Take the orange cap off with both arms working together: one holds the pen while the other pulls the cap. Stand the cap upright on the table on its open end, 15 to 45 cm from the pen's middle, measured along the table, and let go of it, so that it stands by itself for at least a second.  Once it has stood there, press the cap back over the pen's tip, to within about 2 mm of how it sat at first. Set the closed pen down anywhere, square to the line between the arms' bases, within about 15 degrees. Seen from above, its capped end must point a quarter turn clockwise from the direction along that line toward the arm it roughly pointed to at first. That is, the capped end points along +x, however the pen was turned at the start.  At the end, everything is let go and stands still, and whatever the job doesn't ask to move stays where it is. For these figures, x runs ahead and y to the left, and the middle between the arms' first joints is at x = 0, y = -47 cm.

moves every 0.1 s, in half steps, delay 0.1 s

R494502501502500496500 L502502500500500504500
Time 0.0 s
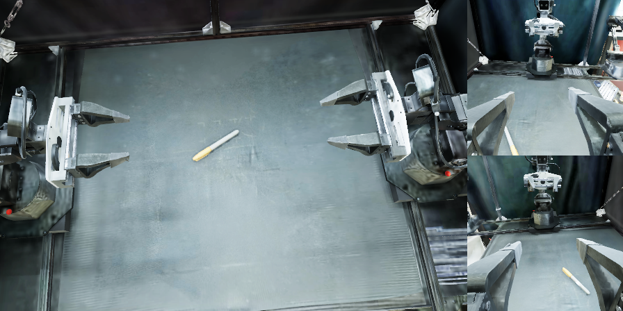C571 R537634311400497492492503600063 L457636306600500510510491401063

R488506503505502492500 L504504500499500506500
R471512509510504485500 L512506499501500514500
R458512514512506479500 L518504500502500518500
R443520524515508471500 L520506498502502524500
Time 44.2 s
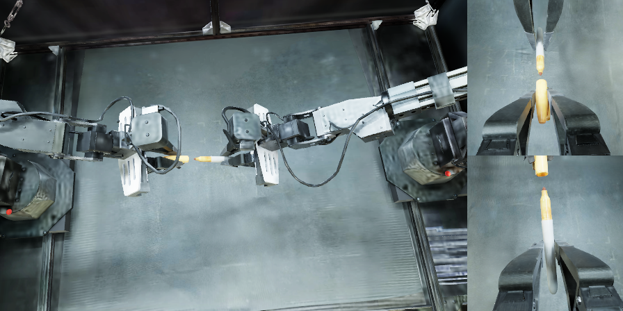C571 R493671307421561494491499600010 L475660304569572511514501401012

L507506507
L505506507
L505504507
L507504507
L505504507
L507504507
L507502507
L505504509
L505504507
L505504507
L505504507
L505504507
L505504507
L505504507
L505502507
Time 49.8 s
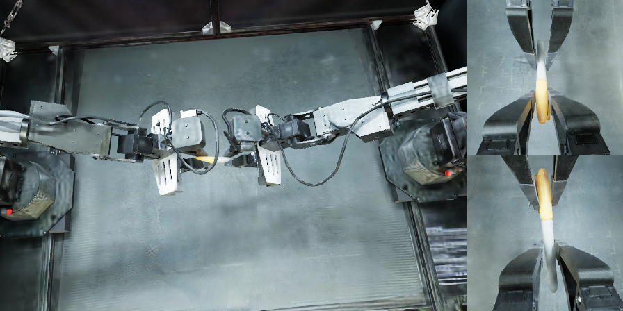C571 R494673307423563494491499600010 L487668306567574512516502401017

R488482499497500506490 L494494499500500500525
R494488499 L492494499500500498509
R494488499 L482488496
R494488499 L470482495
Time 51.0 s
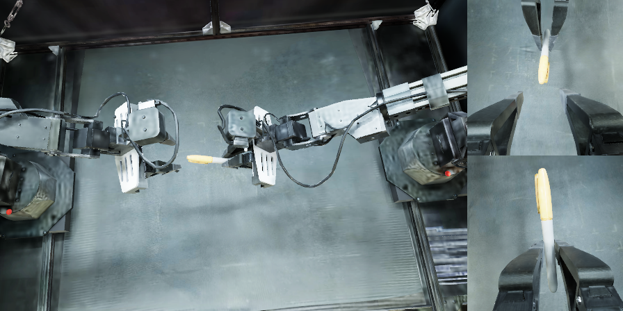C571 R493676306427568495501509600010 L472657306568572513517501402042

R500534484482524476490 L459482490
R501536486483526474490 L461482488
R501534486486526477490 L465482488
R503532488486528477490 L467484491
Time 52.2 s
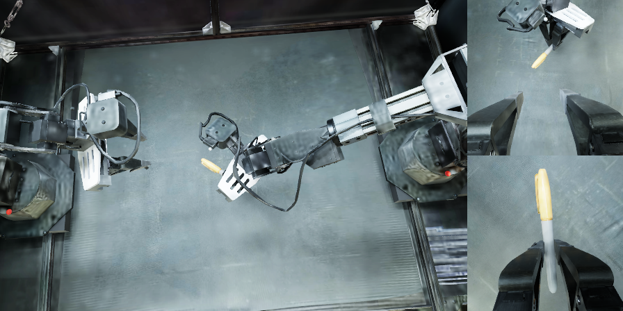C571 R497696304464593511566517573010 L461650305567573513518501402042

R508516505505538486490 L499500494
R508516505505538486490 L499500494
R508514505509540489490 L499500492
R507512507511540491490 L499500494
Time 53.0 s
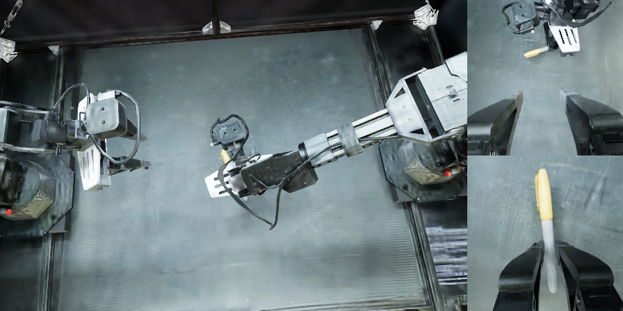C571 R500703307488594532596503528010 L461650305567573513517501402042

R503504506512524499490 L499500494
R502502504510518499490 L499500492
R502502504510516501490 L499500494
R501506506512518501490 L499500492
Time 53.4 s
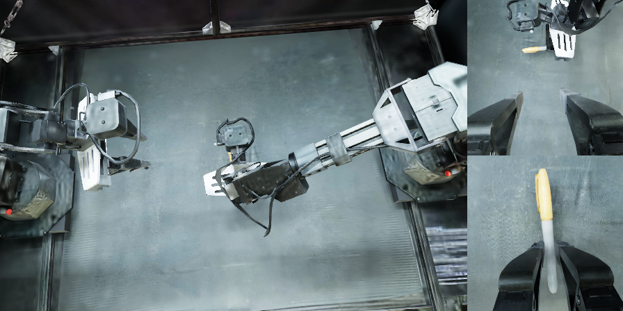C571 R502706309495592538599501513010 L461650305567573513517501402042

R500502502510512501490 L499500494
R500500500508508501490 L499498494
R498500502506508503490 L499500492
R498500500504504502490 L499500494
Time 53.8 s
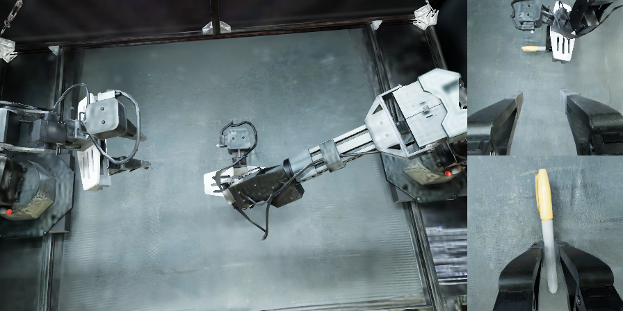C571 R502708309498591542600500505010 L461650305567573513517501402042

R498496500 L499498494
R498494500 L499500494
R498492500 L499500494
R498492500 L499500494
R498492500 L499500494
R500492500 L499502494
R500492500 L499500492
R498492498 L499500494
R500492500 L499500494
R498492500 L499500494
R500492500 L499500494
R500492500 L499498494
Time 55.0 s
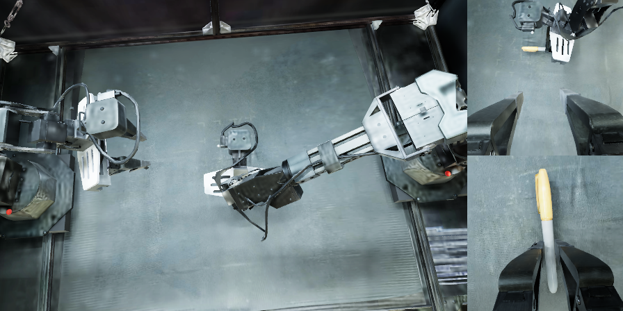C571 R502708309497590543600501504010 L461650305567573513517501402042

R500494500 L499500492
R498494500 L499500494
R500494498 L499500494
R500494498 L499500494
R500496500 L499500494
R500494500 L499500494
R498494502 L499500492
R498496500 L499500494
R498494500 L499502494
R500494500 L499500494
R498494500 L499500494
R498494498 L499498494
R498494500 L499502494
R498496500 L499500494
R498502498 L499500494
R500508500 L499500494
R498508500 L499500494
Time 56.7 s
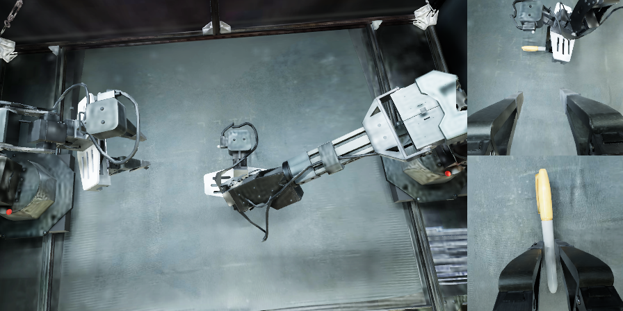C571 R502708309497590543600501505010 L461650305567573513517501402042

R500514500 L499500494
R502518500 L499500494
R502518502 L499500494
R504518500 L499500494
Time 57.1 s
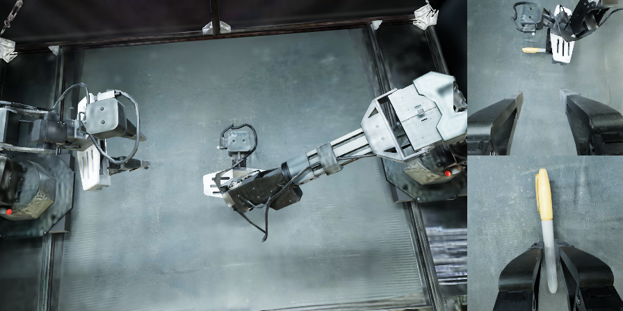C571 R501710309496590543600502505010 L461650304567573513517501402042

R506520501 L499500494
R506518501 L498500496
R508520501 L501500494
R508522503 L498500496
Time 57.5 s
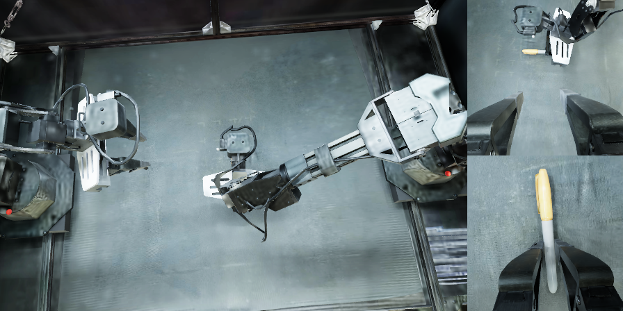C571 R501712309496590543600502505010 L461650304567573513517501401042

R508520501 L498500496
R510522501 L500500496
R500500500500500500490 L500500496
L498500496
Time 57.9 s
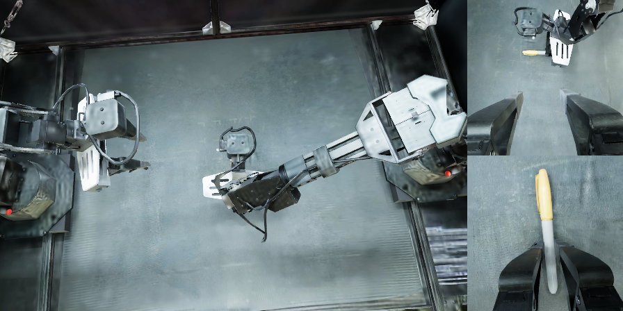C571 R500713309495590543600503505010 L461650304567573513517501401042

L498500496
L500500496
R500500500500500500526 L500502496
R500500498500500500526 L498500496
R500500500500500500520 L498500496
L498500496
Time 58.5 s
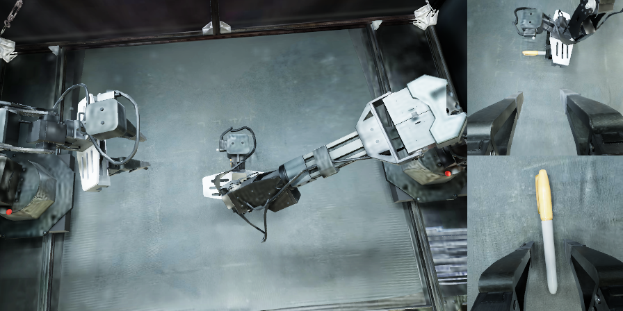C571 R500713309495590543600503505035 L461650304567573513517501401042

L498500496
L498500496
L500500496
R500486500 L498500496
R500472500 L498500496
R500442496 L498500496
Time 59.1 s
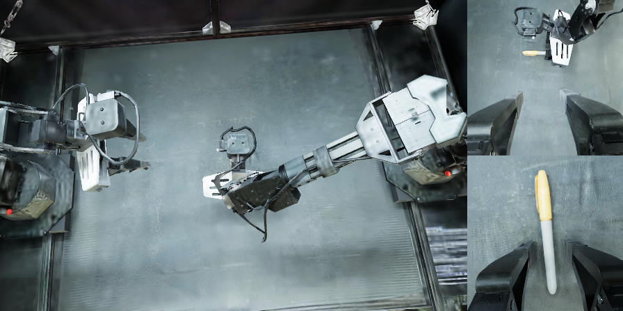C571 R501712309496590543600502504036 L461650304567573513517501401042

R495414489 L498500496
R496404483 L500502496
R498404482 L498500496
R498424484
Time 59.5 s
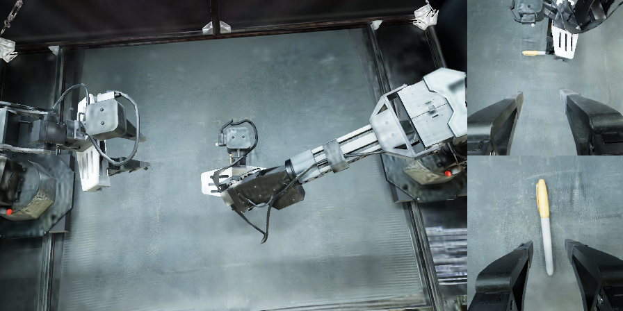C571 R501698307496590544600502504036 L461650304567573513517501401042

R499444490
R499468494
R496482498
R496488498
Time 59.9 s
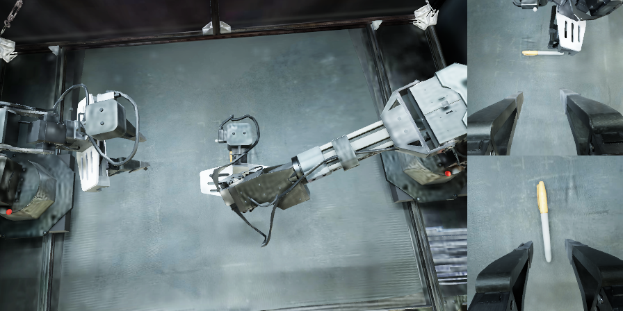C571 R501693306496590544600502504036 L461650304567573512516502401042

R496488498
R496488500
R496488498
R496488498
R496490498
R496490498
R496490498
R496490500
R496490500
R496490498
R498490498
R496490498
R496490500
R496488498
R496488498
R496490498
R496488498
R496490498
R496488498
R496490498
R496490498
R496490500
R496490498
R496490500
R498492500
R498492500
R498492500
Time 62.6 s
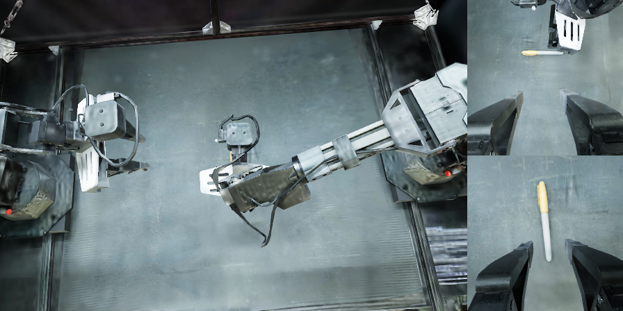C571 R501692306496590543600502504036 L461650304567573512516502401042

R498496500
R498496500
R498496498
R498496498
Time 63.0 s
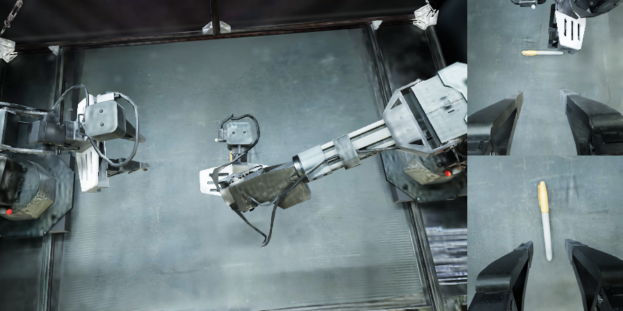C571 R501692306496590543600503504036 L461650304567573512516502401042

hold
hold
hold
hold
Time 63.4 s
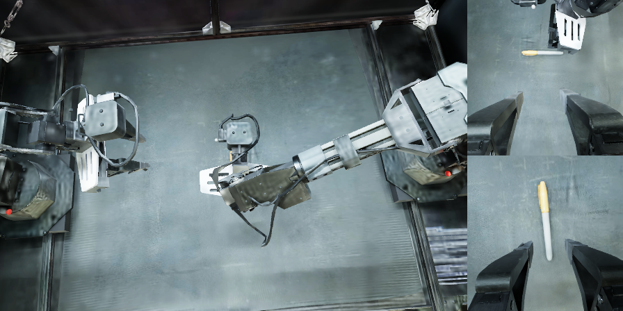C571 R501692306496590543600503504036 L461650304567573512516502401042

done
